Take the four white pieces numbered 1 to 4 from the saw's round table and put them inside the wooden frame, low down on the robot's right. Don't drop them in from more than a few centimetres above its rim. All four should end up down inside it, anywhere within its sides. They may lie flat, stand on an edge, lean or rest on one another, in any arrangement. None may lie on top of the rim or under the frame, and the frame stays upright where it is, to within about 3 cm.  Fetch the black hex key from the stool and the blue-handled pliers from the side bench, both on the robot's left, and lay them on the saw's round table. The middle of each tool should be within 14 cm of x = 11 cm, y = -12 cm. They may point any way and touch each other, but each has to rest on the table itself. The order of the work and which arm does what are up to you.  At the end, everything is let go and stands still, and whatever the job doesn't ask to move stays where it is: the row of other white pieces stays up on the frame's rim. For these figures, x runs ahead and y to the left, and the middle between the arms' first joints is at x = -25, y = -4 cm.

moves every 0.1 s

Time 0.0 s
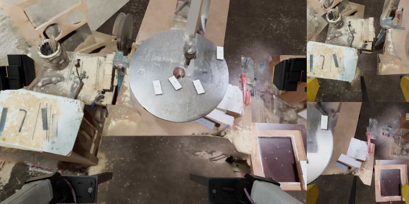C574 R583611299501589546600499500094 L423610302502587549600499498095

R494504499500500500460 L493510500500500500460
R488507497499499500460 L487519501499501500460
R481512494499500500466 L481530501499501500460
R476513492499499500486 L478531502500503500473
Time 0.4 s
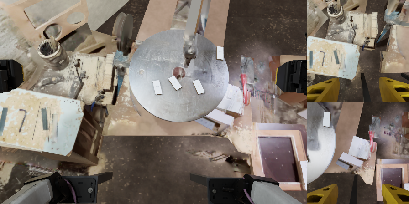C574 R581613299501590544600499501049 L419616301501589545600498501046

R475512491500500500493 L478530503502504500483
R476512492 L479528505503506501500
R477513492500502500500 L479528506503506501500
R477513493499502500500 L479528506503507501500
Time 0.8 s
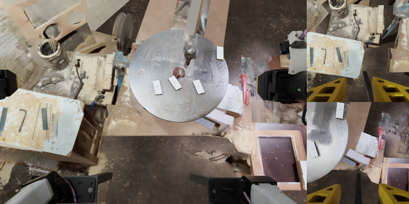C574 R570619296498590543600500505042 L410629301501591542600498501029

R478512493 L479529506503506501500
R477512493499502500500 L478532507502506500500
R477513492 L479535507501506500500
R478512493500502499500 L478536507501506500500
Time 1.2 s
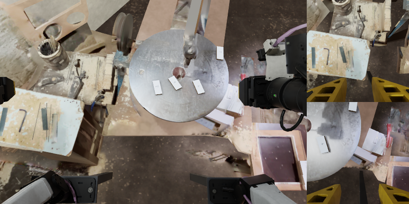C574 R561623294497592540600500508042 L402640301501591541600499499029

R478512493500502499500 L478535506501507500500
R478512493500502499500 L478535506501506500500
R478512493499502500500 L478535505501506500500
R478512493 L479536504501506500500
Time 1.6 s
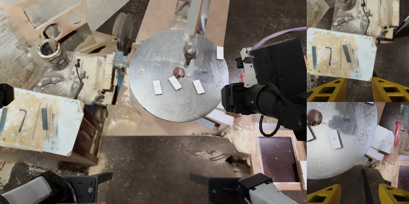C574 R552627291496592539599500511042 L394653301502592538600499497029

R478512494499503500500 L480536503501506500500
R478514494498502499500 L480537503500506500500
R478515495498502498500 L481538502500506500500
R477516495497502498500 L480538502500506500500
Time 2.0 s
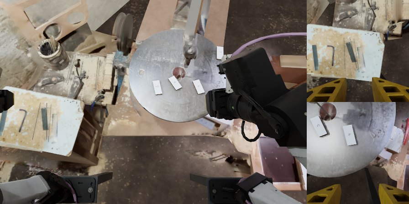C574 R543631289494593537599501513042 L387665301503594535600499494029

R477516495497502498500 L481538500500505500500
R477515495498502498500 L480538501500505500500
R477515495498502498500 L481539500500505500500
R477515494498502498500 L481539500500505500500
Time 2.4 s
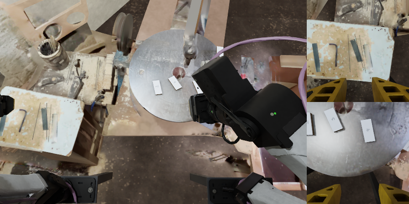C574 R535634288494594534599501515042 L381676300503594533600500492029

R477515495498502498500 L481539499500505500500
R477514495498502498500 L481539499500505500500
R477514497498502498500 L481540499500505500500
R476513498498501498500 L481540499499504500500
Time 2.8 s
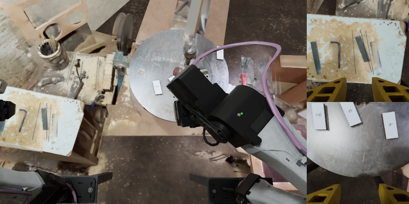C574 R526640285495595530599501516042 L374691299504595530599500490029

R475511501 L480539499500504500500
R474508503500501499500 L477537500500504501500
R473506507500501500500 L475535502500504502500
R474505509 L475535503500504502500
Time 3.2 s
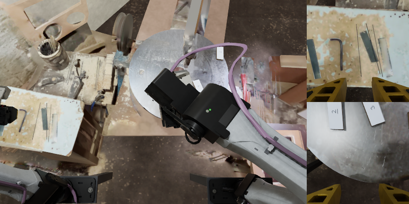C574 R517644286495596528599500517042 L368704298505596528599499488029

R475506513500500500500 L477537502500504502500
R476506515 L478539500499503501500
R478505519499499499500 L480541498499503501500
R480504521 L481541499499503501500
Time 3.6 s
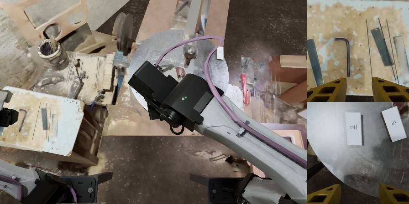C574 R510646290495596527599500517042 L362715299504596527599500486029

R488502515 L488528499
R493502514 L490525499
R497501514 L491523499
R496501516498498499500 L491526500499502500500
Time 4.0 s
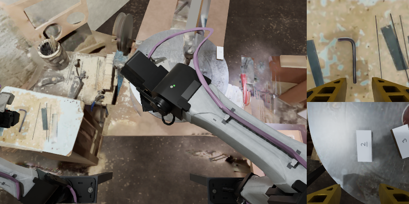C574 R506647296494596527599501517042 L358723299503596527599502484029

R498502511498497498500 L496522497
R499502508498497498500 L499519497
R500501506499497498500 L500516497
R501501507499498498500 L499516498
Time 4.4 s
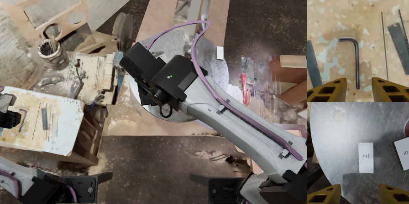C574 R504647300494596527598501518042 L356729299502596527599502484029

R501501506498498498500 L501516497
R501501506498498498500 L501515497
R501501505498498498500 L501514497
R502502503498498498500 L501514497
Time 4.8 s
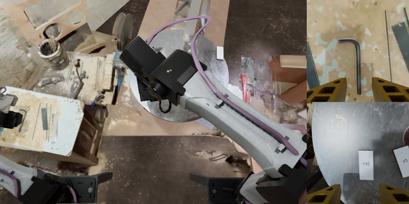C574 R504647303493596527598502518042 L356733300502596527599503484029

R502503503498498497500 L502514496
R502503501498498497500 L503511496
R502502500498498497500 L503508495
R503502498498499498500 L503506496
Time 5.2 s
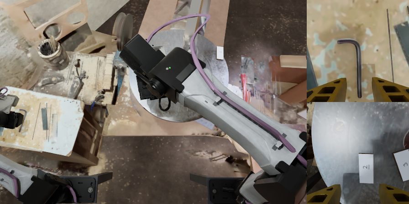C574 R504647304493596527598502518042 L355734300502596527599503484029

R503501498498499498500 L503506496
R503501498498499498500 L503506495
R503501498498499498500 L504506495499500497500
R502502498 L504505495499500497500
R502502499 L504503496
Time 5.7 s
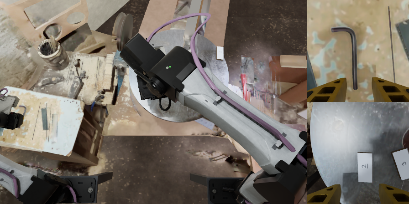C574 R504647303494596526598501519042 L355735299502596526599502484029

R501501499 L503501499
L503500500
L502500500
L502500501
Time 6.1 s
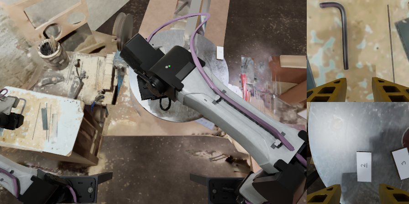C574 R504647303495597525598500519042 L355736299503597526599502484029

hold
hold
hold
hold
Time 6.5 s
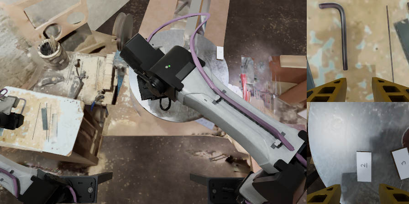C574 R504647303495597525598500519042 L356736299503596526599501483029

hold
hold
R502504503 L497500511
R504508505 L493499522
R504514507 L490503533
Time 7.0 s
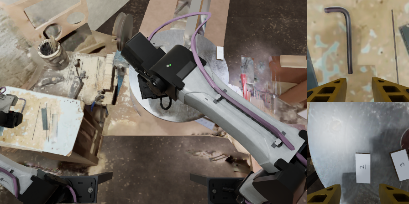C574 R505647304495597525598501519042 L354736301503596527599501483029

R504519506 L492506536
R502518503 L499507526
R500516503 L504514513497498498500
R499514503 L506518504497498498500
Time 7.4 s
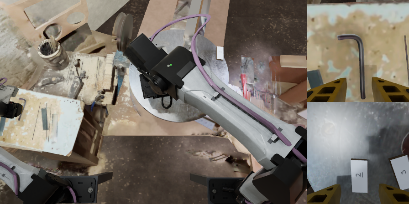C574 R506651306495597526598501519042 L351738312503596528598502482029

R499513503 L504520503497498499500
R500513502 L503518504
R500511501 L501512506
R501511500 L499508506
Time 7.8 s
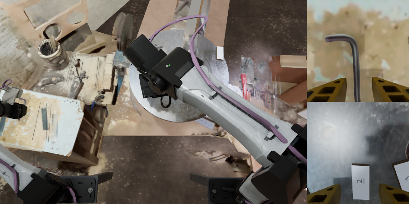C574 R505653306494596526598501519042 L353744312505596526598499482029

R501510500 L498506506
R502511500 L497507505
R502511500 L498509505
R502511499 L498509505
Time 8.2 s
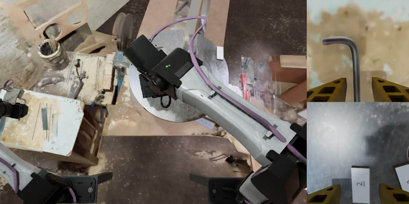C574 R505654307494596526598501519042 L353747312506596526598499482029

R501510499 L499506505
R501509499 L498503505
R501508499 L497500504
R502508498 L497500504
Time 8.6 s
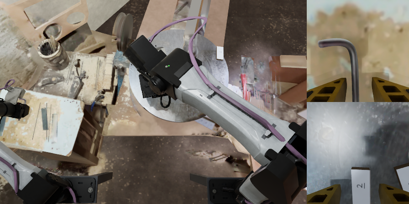C574 R505655307494596526598501519042 L353748313506596526598499482029

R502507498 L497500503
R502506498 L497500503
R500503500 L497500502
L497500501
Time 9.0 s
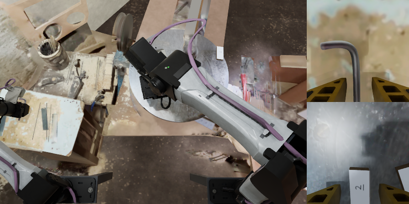C574 R505656307495597525598500519042 L353748314505597526598500483029

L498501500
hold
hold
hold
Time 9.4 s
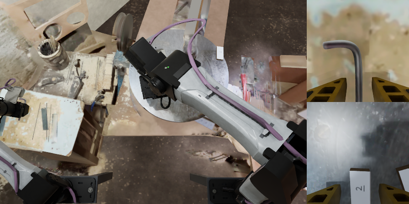C574 R505656307494597526598501519042 L352748314503597525599501483029

hold
R501500499500499499460 L501500500501500499471
R501500500500499499460 L501500500501500499471
R501500499500499500480 L501500500501500499490
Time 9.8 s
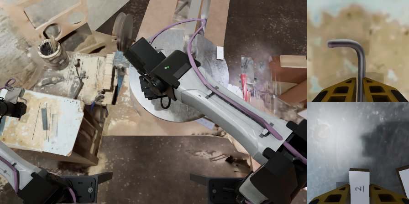C574 R505656307495597525598500520019 L352748314503597525599501483006

R501500499500500500482 L501500500500500499494
R501500500500500500482 L501500500500500499494
R501500499500500500482 L501500500500500499494
R501500500
R501500499
R500500499
R501500499
R502490494 L500495499
R503481488 L500490498
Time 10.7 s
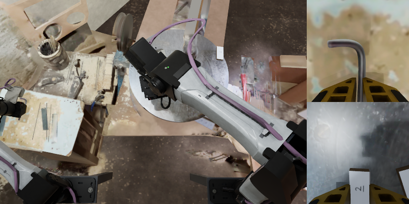C574 R505656307495597525598500520019 L352748314503597525599501483007

R506475477 L500480495
R510468468 L501470493
R511468460502502501490 L499456490
R512471457502503501490 L492443492
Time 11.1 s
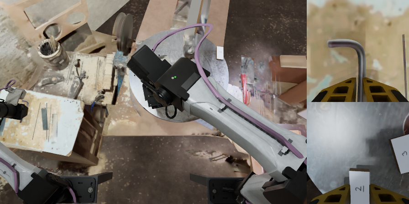C574 R508651297495597524598500521019 L356745310507597523599497484007

R518479460502505501490 L496438497504501504494
R524485464502506500490 L505440499504501504494
R533488473503506500490 L519448499503501503494
R537488480503506501490 L525455500502500502494
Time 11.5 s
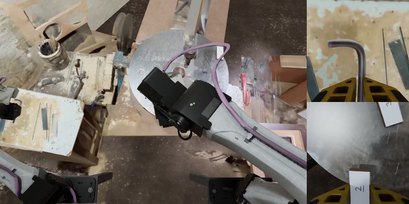C574 R516649285496597523598500519019 L358730307506597524599498485007

R541489489503506501490 L530457503502499502494
R542490495503505501490 L530457506503498503494
R543493498503504501490 L528456505503497504494
R542494499502502501490 L526457505503496504494
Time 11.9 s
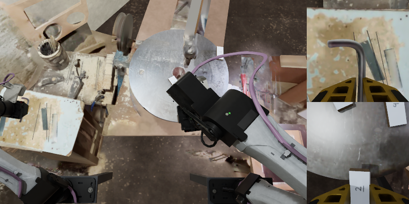C574 R531649283498597524599500511019 L371720306508597524599496484007

R541495500 L526458505503495504494
R539495502502500501490 L526460503503495504494
R538496503 L528462502502494504494
R537497504502498501490 L528463501502494505494
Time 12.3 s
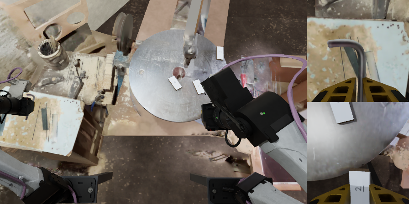C574 R546650284499597524600499506019 L382711307507596525599496487007

R537498505502498501490 L528464501501494505494
R535501505503497501490 L529464499501493504494
R534503505503497502490 L529465498501493504494
R533504505503497502490 L530466496500492503494
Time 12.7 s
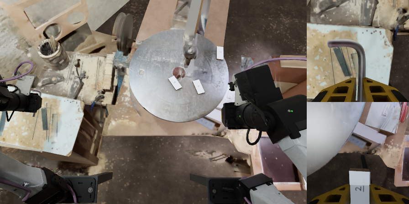C574 R560653284501598522600499501019 L394701308505596527599498490007

R532506505504497502490 L531467495500492503494
R531509505505496501490 L531468495500492503494
R530511505505496501490 L531469494500492503494
R530512506505496501490 L531469493500492503494
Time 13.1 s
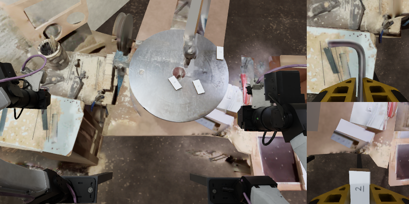C574 R573659283501598521600499497019 L406692309504596528600498493007

R529513507506496501490 L531469493500492503494
R529514507506497501490 L531470492499492503494
R528517507506497500490 L531471492499491503494
R528518508506497500490 L531471491499491503494
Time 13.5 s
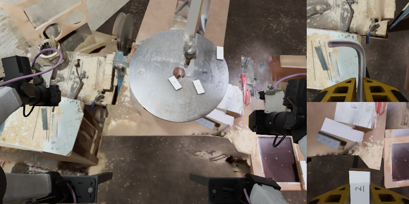C574 R584667281501598521600500494019 L418684308503596527600498496007

R528520508506497500490 L529470492500491503494
R529521508506498500490 L528468494501491504494
R529522508506498499490 L527466497502491504494
R529522508506498499490 L527464500503491504494
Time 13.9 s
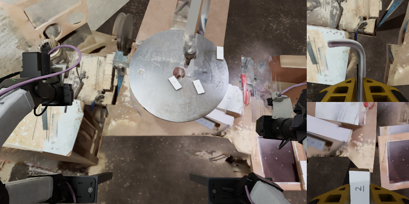C574 R593677279501598520600501490019 L431677307503597525600497499007

R528523508506498499490 L526463500503490504494
R529523508507499498490 L526464499503490504494
R529524508507499498490 L526464498503490504494
R530525508507499498490 L526464497504491504494
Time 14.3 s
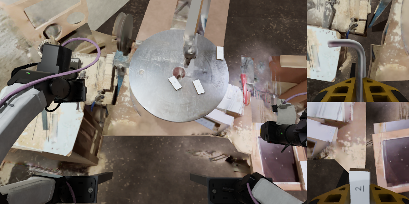C574 R602687277501598520599502487019 L444669307502597525600497503007

R531525508507499497490 L526464498504491504494
R531525508507499497490 L525464498504491504494
R531526508507499497490 L524463498504491504494
R531527508507500497490 L524465498504491504494
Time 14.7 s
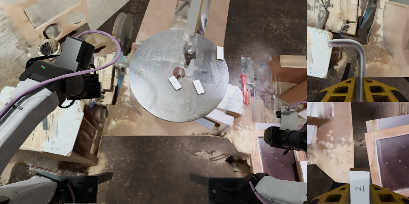C574 R610698274501598521599503483019 L456659307501596527600497506007

R531527507507500496490 L524469497503491504494
R531527506506500496490 L526474497502491504494
R532528507506500496490 L527478496502491505494
R533528507506500496490 L527479497503491505494
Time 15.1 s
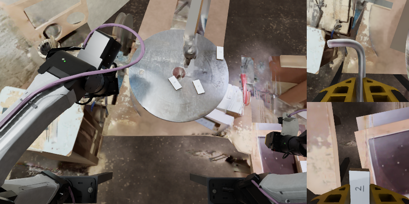C574 R616710271501598521598503480019 L469652306500596526600497509007

R536528508506500496490 L528482498503492505494
R539527509507500495490 L529483499504492504494
R539527509507500495490 L530485500504492504494
R536528508506500495490 L531487499504492504494
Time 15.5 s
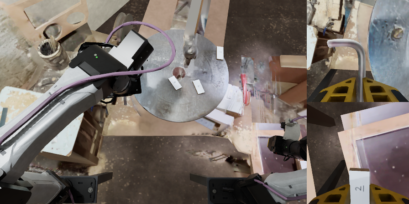C574 R625721269503598522597502476019 L483649305499597526599498512007

R534530507505499496490 L531489500504492504494
R532531506505499496490 L530493500504493504494
R532532504505500497490 L530495501505494504494
R530533503504499497490 L527504501505495504494
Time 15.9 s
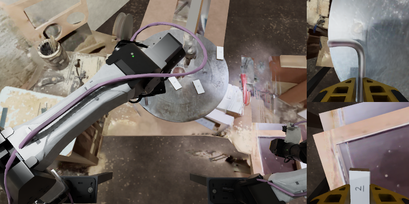C574 R633732268505597523597501475019 L497649304499597526599498515007

R529533503504499498490 L525510502505496504494
R521522506504498498490 L512507503505496504494
R517520506504498498490 L505506506506497503494
R514519505503498499490 L499503508507497502494
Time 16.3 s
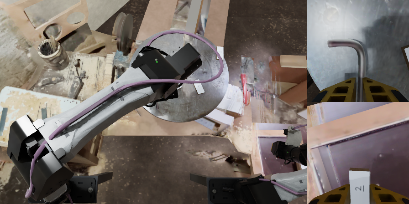C574 R638740266506597523597500474019 L503655302496597523599500516007

R514522504503498500490 L498503509508498502494
R511517505503498500490 L496505507507498503494
R508514505503499500490 L495503506506499503494
R506512506503499500490 L495500505505499503494
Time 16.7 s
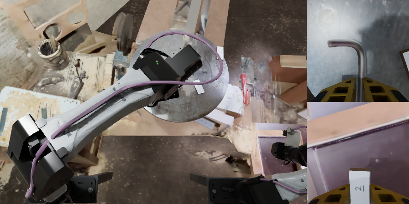C574 R641746266507597524597499475019 L504656303497597525599499517007

R505512506503499500490 L494499505505499504494
R505512505503499500490 L493498505505499504494
R505511505503499500490 L493498505505499504494
R506510505503499500490 L493497504505499504494
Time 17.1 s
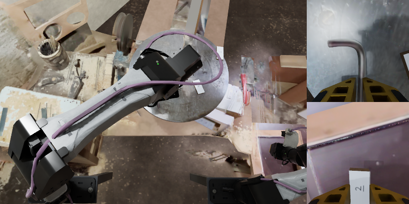C574 R642749266507597524597499475019 L504656304496597526598499517007

R505510506 L494498504504499503494
R504508506 L495498502503500502494
R503506506503499501518 L497498501502500501520
R502504506503499501518 L498497501501500500520
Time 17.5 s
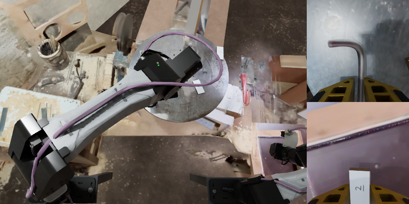C574 R642751266507597524597499475028 L503657305493595529598502518018

R502502506502499501515 L500496500501500499516
R502502505 L500496499
R501503505 L500496499
R500502504 L500496499
